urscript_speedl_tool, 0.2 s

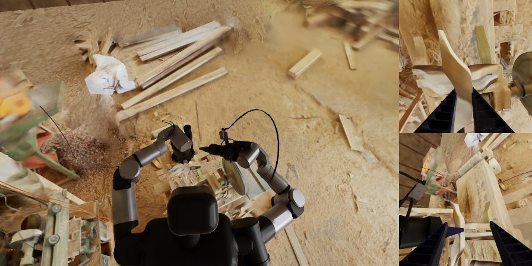R 11 1045 599, -71 51 48, 67 71 24, 69. L -96 1120 559, 3 99 10, 95 -6 31, 24. Camera 1228, -1 83 56, 100 2 0

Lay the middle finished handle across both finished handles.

speedl(in_tool([0.012, 0.010, -0.017, 0.00, 0.00, 0.00]), a=5) # right
rq_move(83) # right
speedl(in_tool([-0.009, -0.003, 0.052, 0.23, -0.01, 0.04]), a=5) # left
rq_move(254) # left
